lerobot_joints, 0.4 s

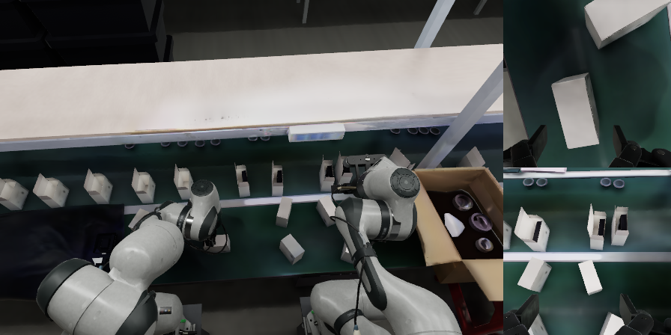R joints -2 -65 -10 -164 -5 127 -7, 345 -368 381, 47 2 -88, 1 -100 -2, 89. L joints 0 -18 -34 -159 -18 141 -97, 309 116 139, -4 1 -100, 98 -22 -4, 76. Camera -136 -19 1272, 55 -2 -83, -6 -100 -2
{"right_j1.pos": -1.9, "right_j2.pos": -64.5, "right_j3.pos": -10.4, "right_j4.pos": -163.5, "right_j5.pos": -5.5, "right_j6.pos": 126.6, "right_j7.pos": -7.0, "right_grip.pos": 100, "left_j1.pos": -0.3, "left_j2.pos": -17.6, "left_j3.pos": -34.2, "left_j4.pos": -159.5, "left_j5.pos": -17.9, "left_j6.pos": 141.5, "left_j7.pos": -96.7, "left_grip.pos": 85}

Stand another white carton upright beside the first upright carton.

{"right_j1.pos": -1.9, "right_j2.pos": -64.5, "right_j3.pos": -10.4, "right_j4.pos": -163.5, "right_j5.pos": -5.5, "right_j6.pos": 126.6, "right_j7.pos": -7.0, "right_grip.pos": 100, "left_j1.pos": 1.1, "left_j2.pos": -18.0, "left_j3.pos": -37.4, "left_j4.pos": -162.6, "left_j5.pos": -20.6, "left_j6.pos": 146.5, "left_j7.pos": -108.7, "left_grip.pos": 85}
